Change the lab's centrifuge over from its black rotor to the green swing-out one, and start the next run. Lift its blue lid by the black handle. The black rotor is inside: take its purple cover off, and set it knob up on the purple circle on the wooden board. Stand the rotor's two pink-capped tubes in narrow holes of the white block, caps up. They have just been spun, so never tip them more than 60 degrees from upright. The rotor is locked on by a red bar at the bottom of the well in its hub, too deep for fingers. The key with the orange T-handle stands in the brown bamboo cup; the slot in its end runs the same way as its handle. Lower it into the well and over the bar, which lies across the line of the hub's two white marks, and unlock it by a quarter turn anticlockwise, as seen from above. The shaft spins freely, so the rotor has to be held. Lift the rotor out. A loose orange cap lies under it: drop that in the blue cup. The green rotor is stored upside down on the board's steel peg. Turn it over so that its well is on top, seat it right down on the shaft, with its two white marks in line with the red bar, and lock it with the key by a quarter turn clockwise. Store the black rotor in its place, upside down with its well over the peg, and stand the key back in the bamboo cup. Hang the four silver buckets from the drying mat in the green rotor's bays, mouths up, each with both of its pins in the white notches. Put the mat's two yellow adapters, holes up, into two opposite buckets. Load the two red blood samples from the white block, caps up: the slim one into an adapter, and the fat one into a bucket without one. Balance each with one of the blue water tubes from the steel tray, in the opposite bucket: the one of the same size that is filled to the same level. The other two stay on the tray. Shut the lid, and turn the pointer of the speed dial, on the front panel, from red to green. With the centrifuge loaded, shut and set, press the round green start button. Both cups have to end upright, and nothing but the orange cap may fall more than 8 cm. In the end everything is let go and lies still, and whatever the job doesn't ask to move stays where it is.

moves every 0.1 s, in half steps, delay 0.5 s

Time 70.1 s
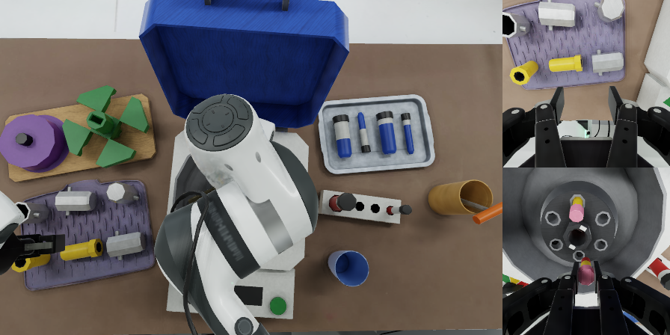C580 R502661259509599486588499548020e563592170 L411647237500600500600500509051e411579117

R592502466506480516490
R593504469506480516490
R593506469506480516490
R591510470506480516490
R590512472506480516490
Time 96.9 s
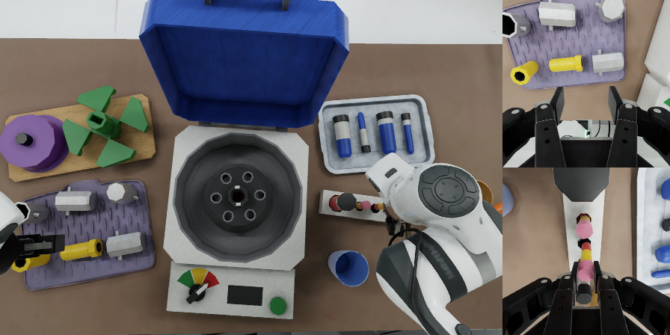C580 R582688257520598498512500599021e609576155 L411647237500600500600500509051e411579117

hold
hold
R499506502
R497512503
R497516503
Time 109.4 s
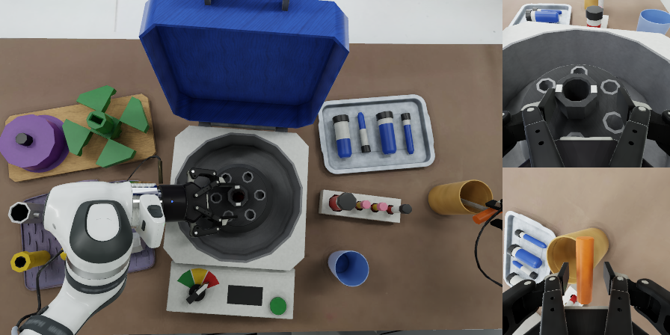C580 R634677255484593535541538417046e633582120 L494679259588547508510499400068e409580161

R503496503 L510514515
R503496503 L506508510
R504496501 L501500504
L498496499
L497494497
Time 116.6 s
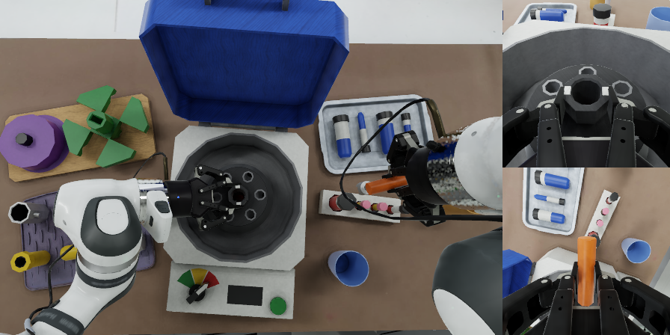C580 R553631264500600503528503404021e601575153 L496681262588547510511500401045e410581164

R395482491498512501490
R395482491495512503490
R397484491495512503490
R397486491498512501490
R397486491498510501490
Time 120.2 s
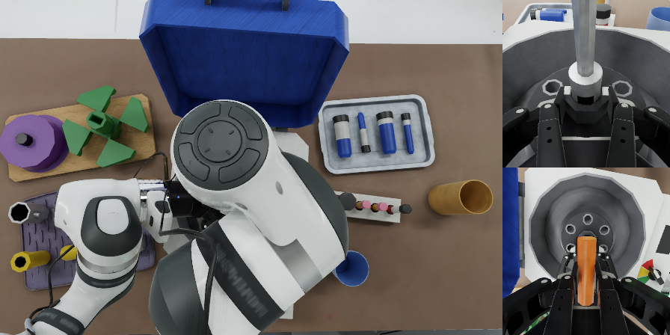C580 R493644262500600500511500401021e570588170 L496681262588547510511500401045e410581164

R503496497
R503498497
R503500497
R503502497
R503502497
R503502497
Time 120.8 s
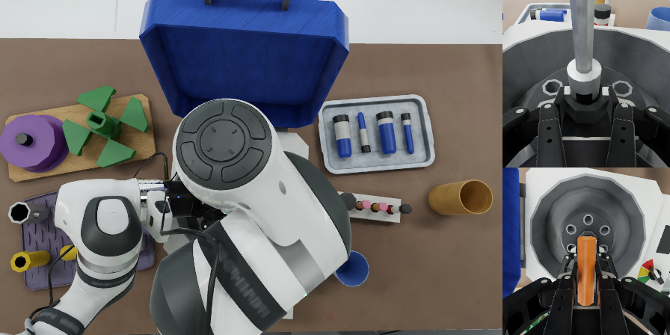C580 R493643262500600501511501401021e570588170 L496681262588547510511500401045e410581164

R503502497
R503502497
hold
hold
hold
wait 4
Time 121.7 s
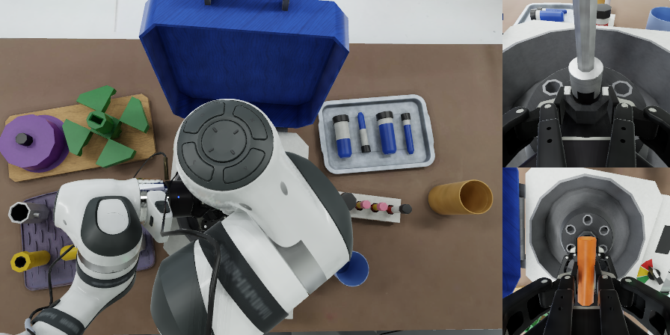C580 R494644261500600500511500401021e570588170 L496681262588547510511500401045e410581164

hold
R502500501
R506500500498500501490
R504500499
R504498501
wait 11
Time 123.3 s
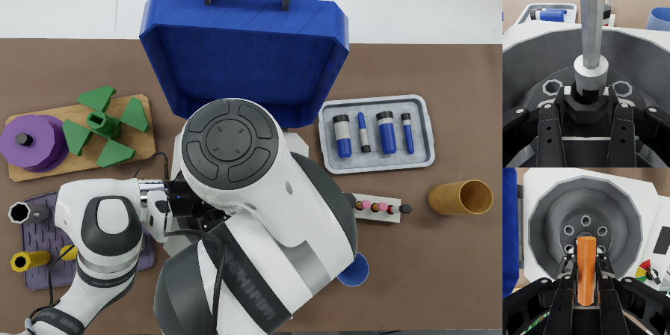C580 R494643261499600499511499401021e570587170 L496681262588547510511500401045e410581164

R498506499
R498512501
R498514501
R498520501
R498526501
R496524501
R495526503
R495534503
R495536503
R495542503
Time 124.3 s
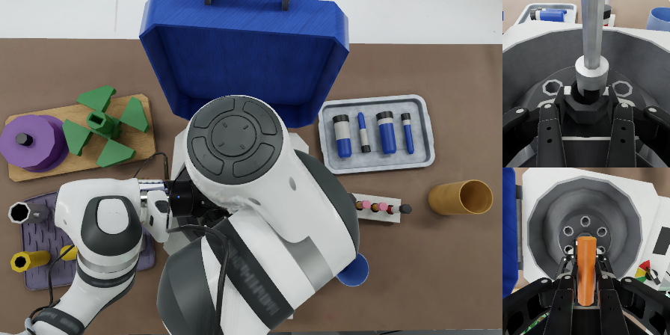C580 R495644261500600498511498401021e571587170 L496681262588547510511500401045e410581164

R500500500
hold
hold
hold
R500496500
R500492500
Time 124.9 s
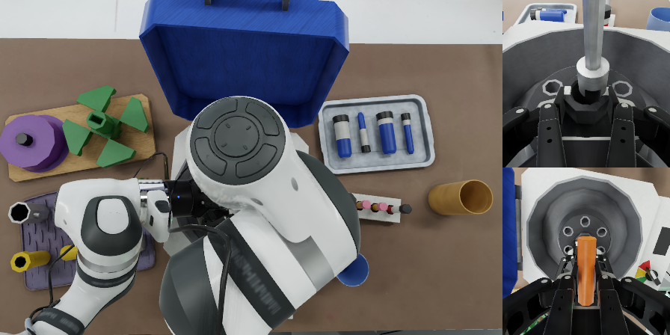C580 R495644261499600498511499401021e571587169 L496681262588547510511500401045e410581164

R497492503
R494492507501502502490
R494494507
R494496507
R496496507
R496496507
R498496508
R498498506
R498500506
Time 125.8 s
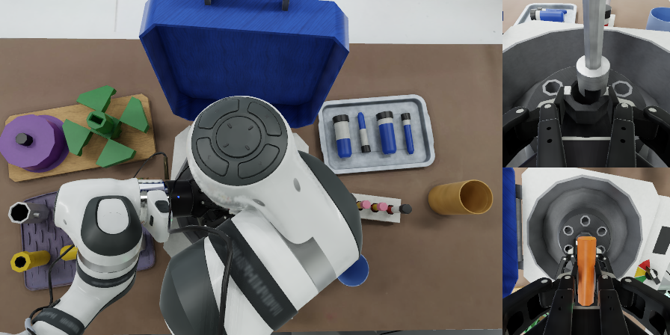C580 R495644261499600499511499401021e571587169 L496681262588547510511500401045e410581164

R497502503
R497504503
R497504503
R497504503
R497504503
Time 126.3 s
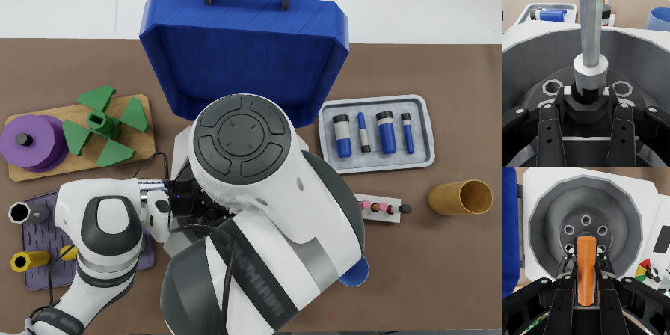C580 R495643261498600499511499401021e571587169 L496681262588547510511500401045e410581164

R498504501
R498504501
R498504501
R498504501
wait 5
R500504500
R502510499
R502512499
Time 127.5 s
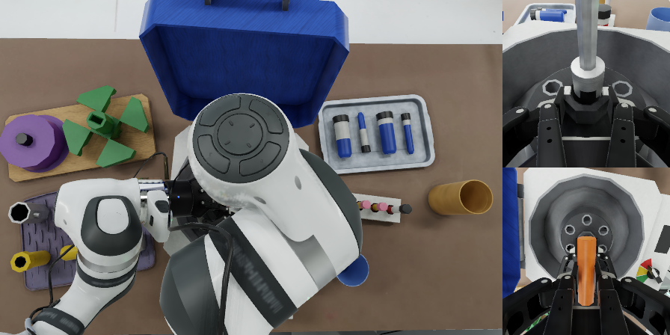C580 R494644262498600499510499401021e571587170 L496681262588547510511500401045e410581164

R502518499
R503522497
R503522495
R506524493
R503528495
R503526495
R504526493
R504526493
R504524493
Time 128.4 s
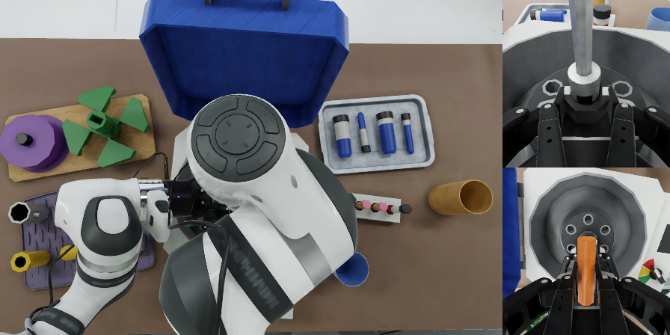C580 R494645263498600499510499400021e570588170 L496681262588547510511500401045e410581164

R504524493
R504524493
R504522493
R504522493
R504524493
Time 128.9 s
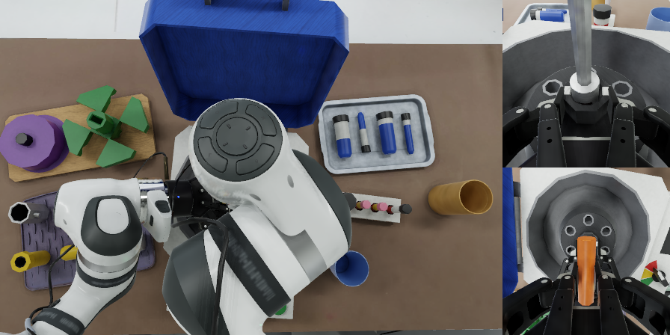C580 R494649263498600499510499400021e570588170 L496681262588547510511500401045e410581164

R504522493
R504524493
R504524493
R504522493498500499490
R506522493
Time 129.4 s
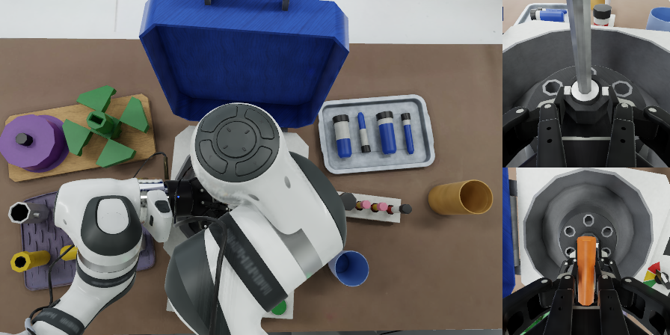C580 R494652263498600499509499400021e570588170 L496681262588547510511500401045e410581164

R506524493
R506524493
R506524491
R506526491
R506522491
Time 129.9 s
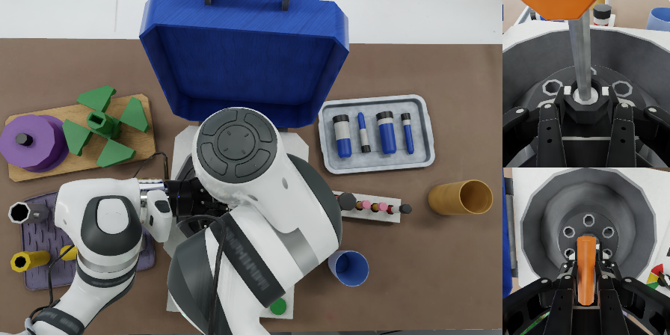C580 R494655263498600499509499400020e570588170 L496681262588547510511500401045e410581164

R504524491
R504524491
R504524491
R504524491
R504526491
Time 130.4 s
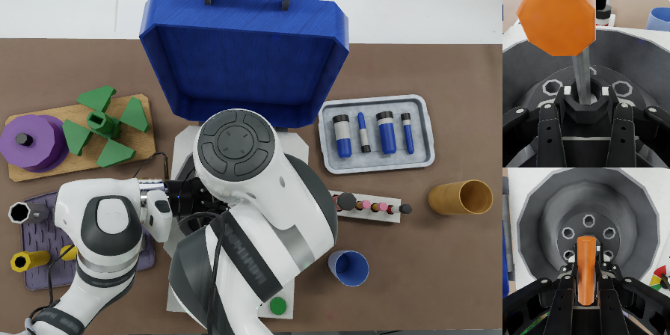C580 R494658263499600498509498400020e570588170 L496681262588547510511500401045e410581164

R504524491
R504518491
R504514491
R507512489
R507512489
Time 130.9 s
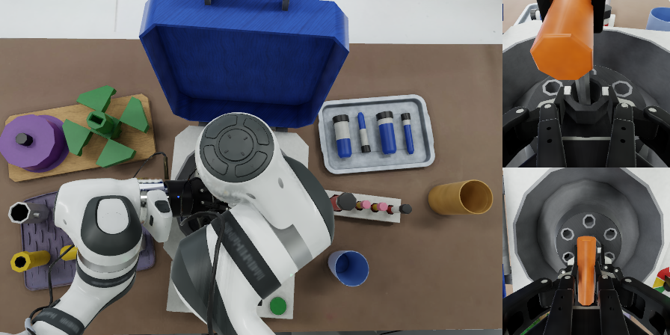C580 R494661263498600498509498400020e570588170 L496681262588547510511500401045e410581164

R507512489
R507512489
R507512489
R507512489
R506512491500480500490
R506512491500464500490
R506512491500448500490
R506512491500442500490
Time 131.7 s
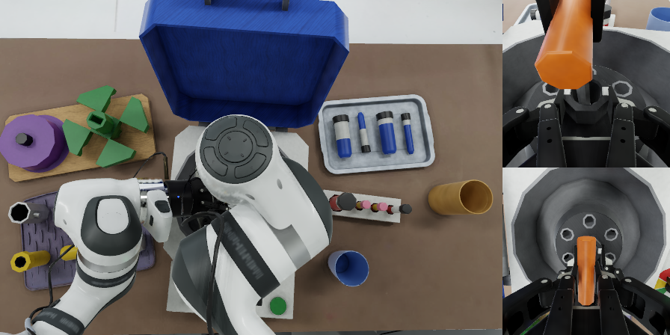C580 R493662263498600498508499400020e569588170 L496681262588547510511500401045e410581164

R508512492500438500490
R508512492500438500490
R510512494499438498490
R510512494499438498490
R510512494499436498490
R509512496499436498490
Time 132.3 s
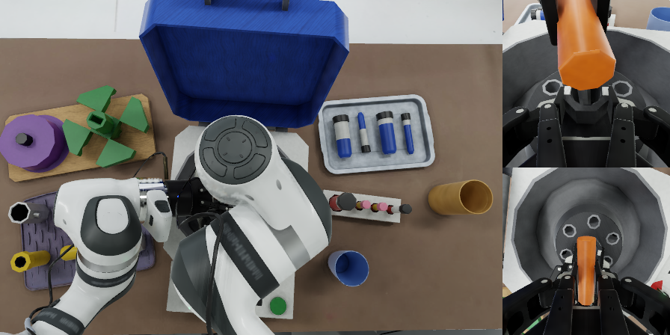C580 R493662263498600498533499406020e569588170 L496681262588547510511500401045e410581164

R509512496499436496490
R509512496501436496490
R509512498502436494490
R511512499502436494490
R510512501500436494490
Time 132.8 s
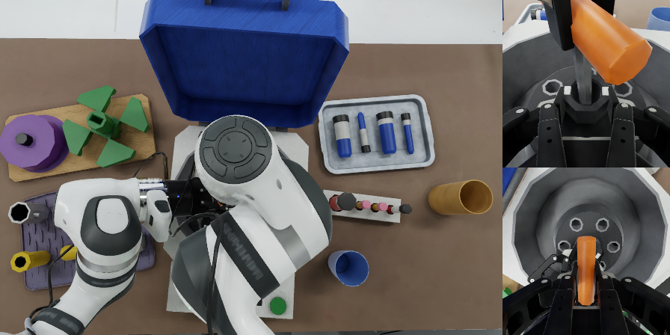C580 R493662262498600498564500423020e570588170 L496681262588547510511500401045e410581164

R510512501500436494490
R512512501500436494490
R512512503500436494490
R512512503500436494490
R512512503502436494490
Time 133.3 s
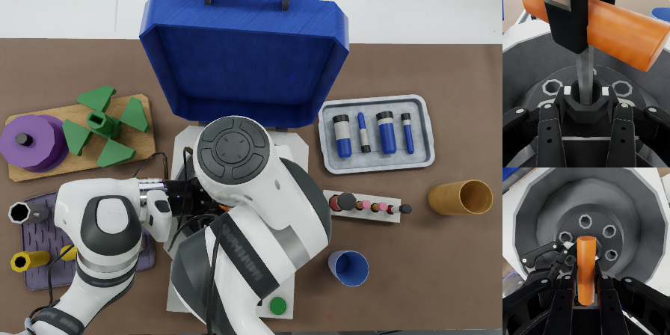C580 R493662262498600498589501454020e570588171 L496681262588547510511500401045e410581164

R511512505502436494490
R511512505502436494490
R511512505502436494490
R511512505502436494490
R511512505502436494490
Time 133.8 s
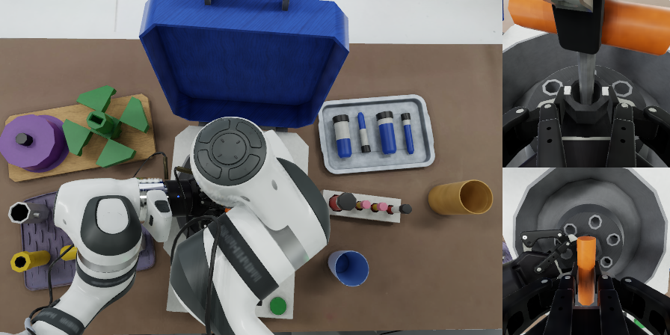C580 R493662261499600498599501489020e570588171 L496681262588547510511500401045e410581164

R511512505502434494490
R511512505502434494490
R500500500500500500490
R500500500500500500490
hold
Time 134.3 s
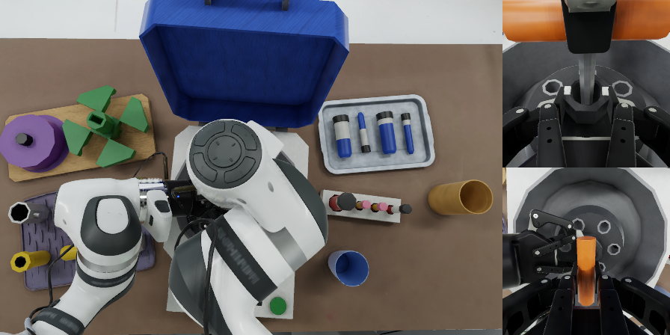C580 R493662261499600498598501522021e570588171 L496681262588547510511500401045e410581164

hold
hold
L501500498500500500523
L501500498500500500523
L501500498500500500523
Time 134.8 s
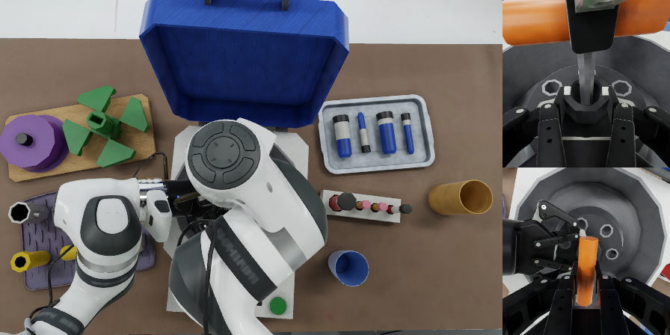C580 R493662261500600498594501533021e571588171 L496681262588547510512500401045e410581164

L500500500500500500517
L495500503500500500505
L493500504
L493500504
L493500504
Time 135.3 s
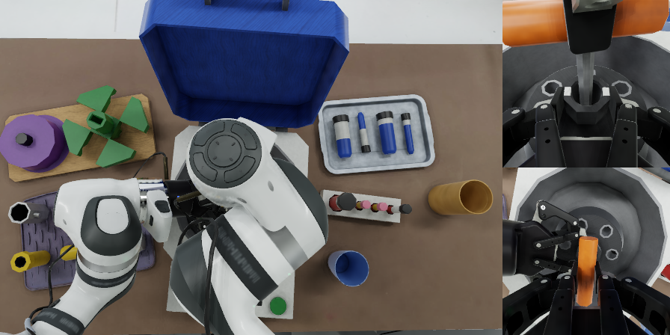C580 R493662262499600498594502533021e571588172 L496681262588547510511500401063e410581164

L493500504
L493500504
L495500503
hold
R502500499500510500490 L492496498
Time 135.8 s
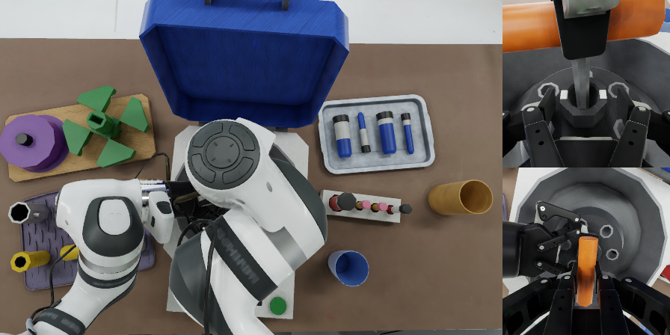C580 R493662261499600499594501534021e571588172 L497681261588547509511500401068e410581164

R502500499500520500490 L486492496
R502500499500532500490 L468480496
R502500499500538500490 L451470491
R502494499500532500490 L433456487
R502488499500522500490 L420448481
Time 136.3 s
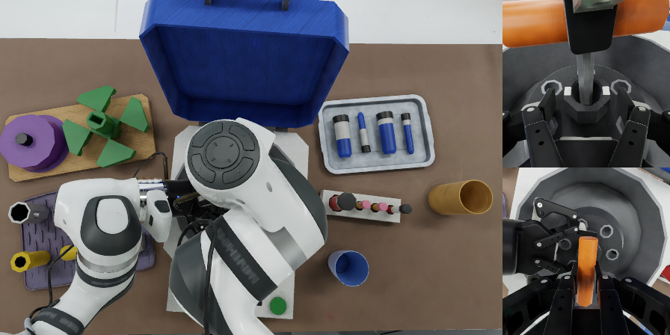C580 R493662261499600499594501534021e571588172 L495681262587547510511500401068e410581163

R502464499500514500490 L415444476
R502442499500512500490 L416442474496496499500
R504412499500510500490 L427448472491494504500
R506390500500508500490 L437454473486492507500
R508390500500508500490 L451460475486492507500
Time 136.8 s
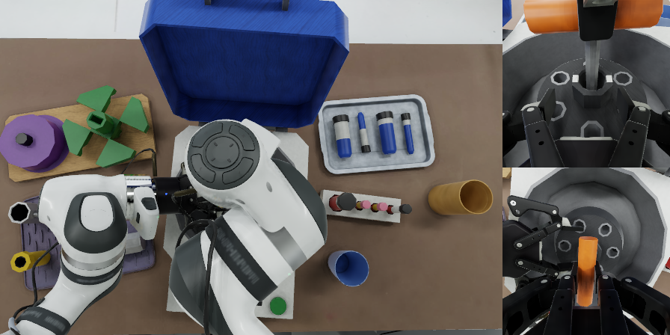C580 R493662262499600499598501521021e571588172 L486677263588547509510501401068e407580160

R520390501502506499490 L455464476480488511500
R532394502502504499490 L452466477476484514500
R536412503 L460468479476484512500
R557424503503500497490 L456464478473480516500
R576434503505494495490 L450462477470476519500
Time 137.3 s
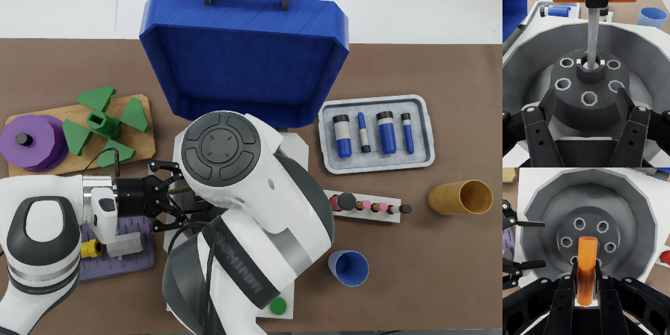C580 R493649261500600498598501521021e571588172 L472669261585551509513496401068e403577152

R567452503503494495490 L462470480478482515500
R579460500503494495490 L459464477475478516500
R590468497503494495490 L455464474473476518500
R607474495504492493490 L447462472467470522500
R616474491504490493490 L445456473469468523500
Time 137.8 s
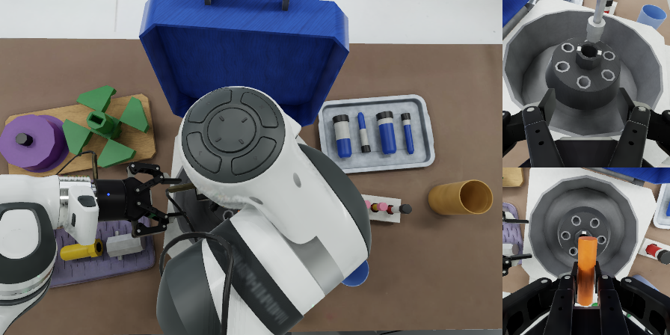C580 R498638261501600500598500521021e573587171 L465666259579561508523482404068e402576145

R619476488505490495490 L445452473469466525500
R619478488505490495490 L447450474471464525500
R617482487505490495490 L448452476473464526500
R615486489505490495490 L448454476473462526500
R614490491507490498490 L448454476474462526500
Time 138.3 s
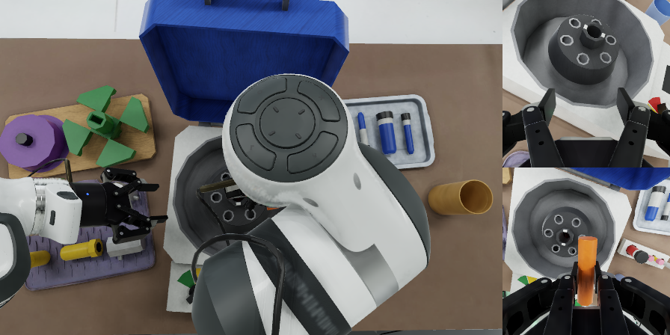C580 R511633263505600502596495526021e578583168 L455661255568573507541470414068e401576137

R614492491507490498490 L446456476477460525500
R614494491507490498490 L446456476479460525500
R614494491505488497490 L446456476479460525500
R612494490505488497490 L447458474480458528500
R612494490507490496490 L446458476482458528500
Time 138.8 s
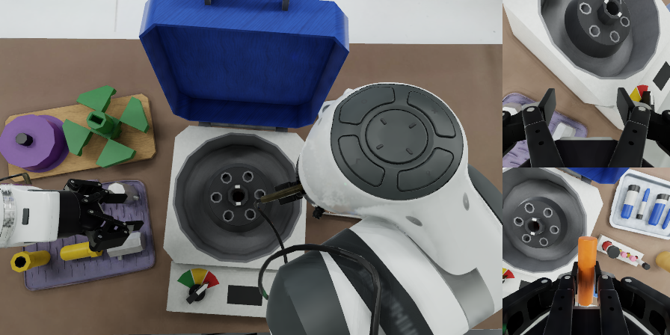C580 R532631262509599504594490534021e589578160 L442654250551586505567464435068e401576129

R612496492507490496490 L446460476484458529500
R612498490507490498490 L446462476487458527500
R612500490507488498490 L447466474488456528500
R612500490507490498490 L445468473490456529500
R612500490505490497490 L445478473492456529500
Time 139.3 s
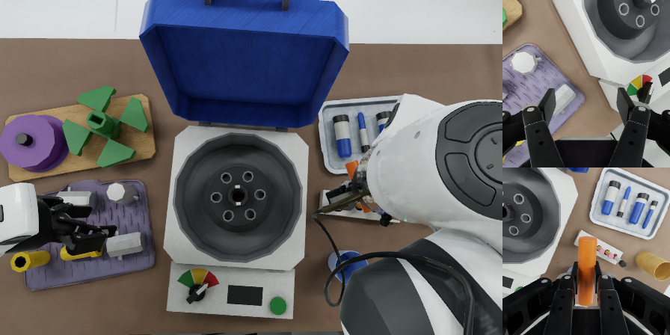C580 R550631262513599507590485540021e598575154 L430648245533594503586471459068e404577124

R610502490505490497490 L446486471492456529500
R610502492505488497490 L449506472494456530500
R610504492507488498490 L453522475497458528500
R608506491507488498490 L472522482499470520500
R608508489507490498490 L487516486501484511500
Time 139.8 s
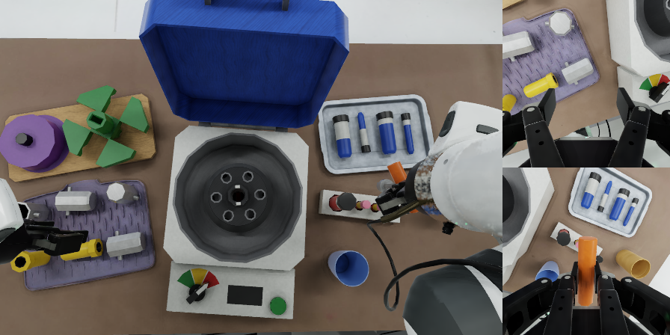C580 R567631262516598510587481545021e605574148 L419645241516599501597484484068e407578121

R606508489507490498490 L498504493505492505500
R606510489507490498490 L503498497505496503500
R606512491505488497490 L504496499505498503500
R606514491505488497490 L504496499505498503500
R606518491505488497490 L504496499506500502500
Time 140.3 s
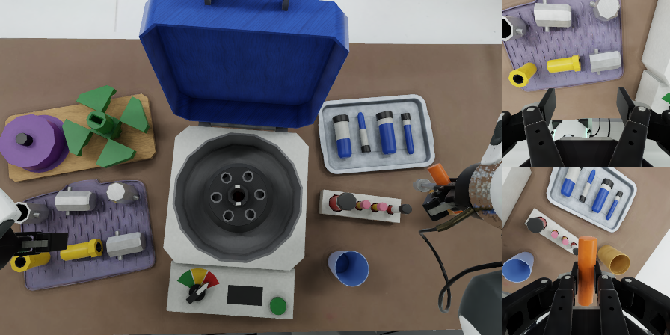C580 R585633262520597513582476551021e613574142 L410647237501600497600499507068e410578119

R604520490507490498490
R575514489506492500490
R565516488506494500490
R558518491504494499490
R558518492504494499490 L503502505
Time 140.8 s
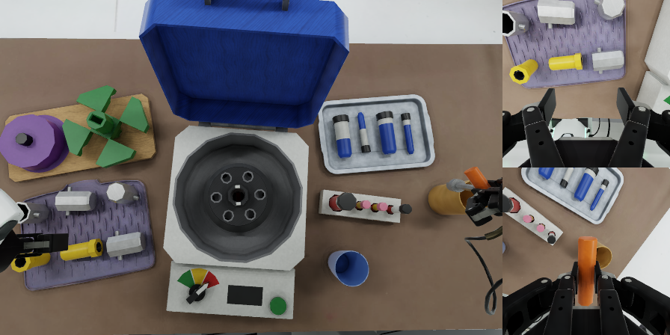C580 R603636262524596515577472557021e619575137 L411647236500600498600500509068e410579118

R548514492504494501490 L503502503
R541514492506496502490 L503500503
R537512491506496502490 L503500503
R533512492506498502490 L503500503
R533512492 L503500503
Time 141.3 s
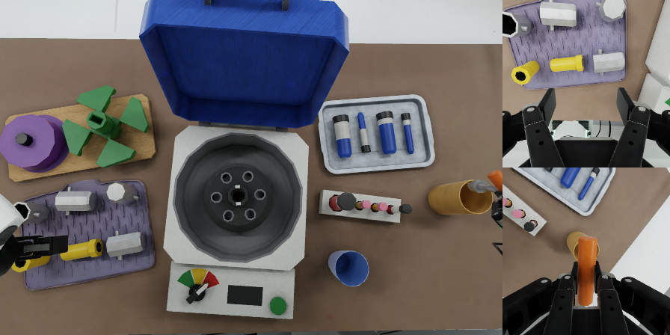C580 R615640262526595517574469560021e622576133 L410647236499600500600501509068e411579116

R531510492503498503490 L503500503
R531508492 L503500503
R531508492504498501490 L503500503
R529506493506498502490 L503500503
R525502492505498503490 L503500503
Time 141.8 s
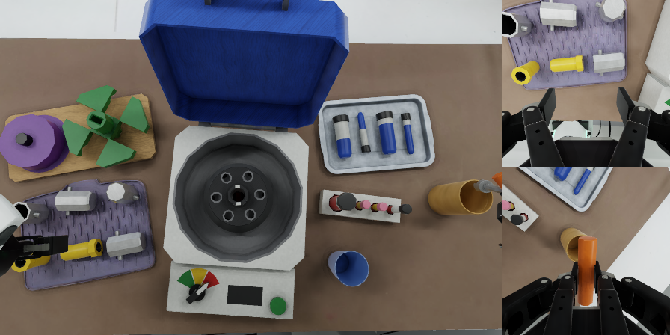C580 R619644262527595518572468561021e623577132 L410647236499600500600501509068e411579116

R520498493505498503490
R519494492505498503490
R517494492505500503490
R517494492
R517494492
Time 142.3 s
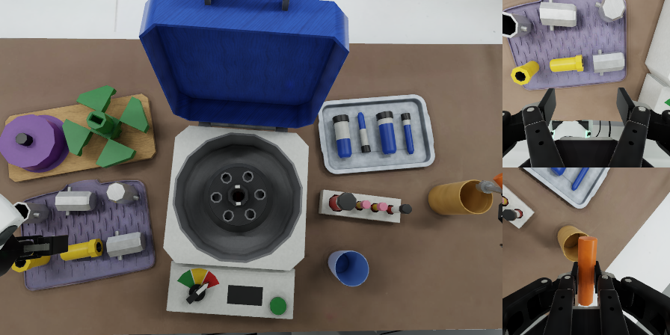C580 R622647262527594518571467562021e624577132 L410647236500600500600500509068e411579116

R514494493
R508496494
R503498497
hold
R498502501
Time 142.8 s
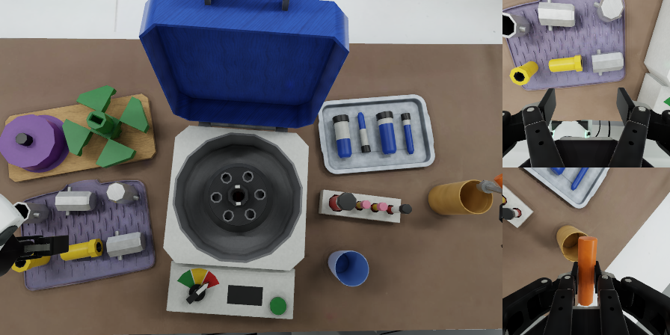C580 R623646262527594519571467562021e625577131 L411647236500600500600500508068e411579116

R497502503
R497500503
R497500503
R497500503
R499500504
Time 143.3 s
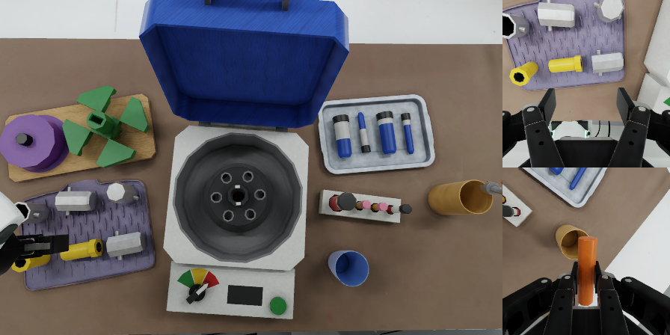C580 R624646261525594521572467562021e627578129 L411647237500600500600500508068e411579117

R499500504
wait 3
R501500502
R501500502
R501500502
R501500502
R501500502
R501492502
R501484502
R502490501496502501490
R500498494493502502490
R498508491491504504490
R496508493492502506490
R495506495494502507490
R493502496494502507490
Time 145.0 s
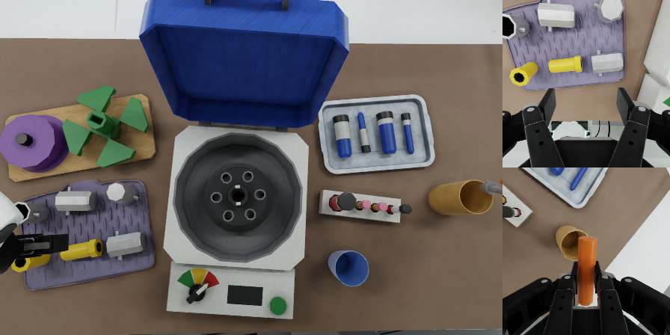C580 R624645261526594521571467562021e627578129 L411647237500600500600500508068e411579117

R491500496496500507490
R489500495496500507490
R489500495496500507490
R491500496
R496500499
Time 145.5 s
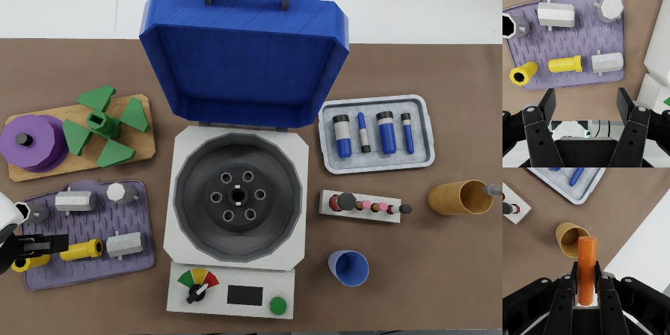C580 R625646260527595519572468562021e627578130 L411647237500600500600500508068e411579117

hold
hold
hold
hold
hold
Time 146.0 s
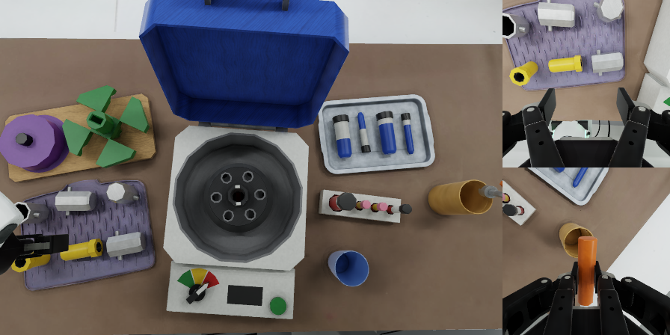C580 R624646260524596517574471561021e627578130 L411647237500600500600500508068e411579117

hold
hold
R499516498
R500534494
R499550496
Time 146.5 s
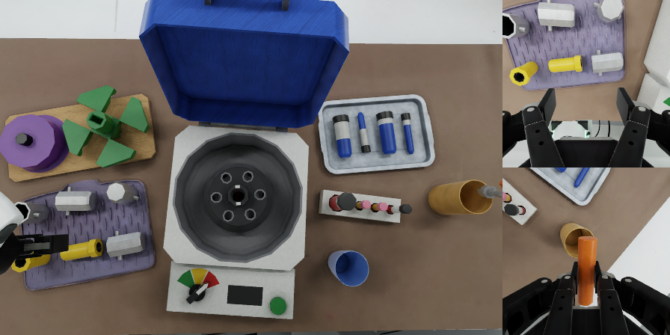C580 R624646260524596517573471562021e626578131 L411647237500600500600500508068e411579117

R499562498
R498568499
R498570499
R498568499
R500568500505502497490
R500566500507502498490
R502566501507504498490
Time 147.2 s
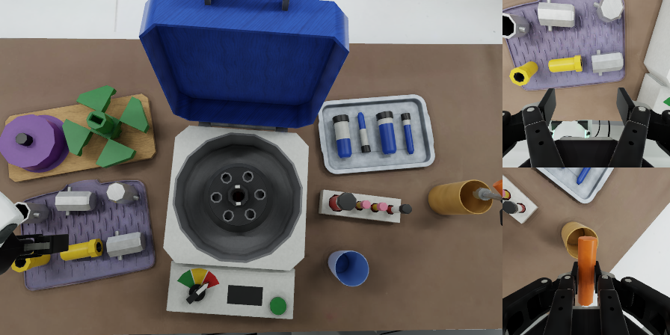C580 R624654259523596515573473563021e626577132 L411647237500600500600500508068e411579117

R502562501507504496490
R502556499507504496490
R502548499507504496490
R502536499507504496490
R502530501507502496490
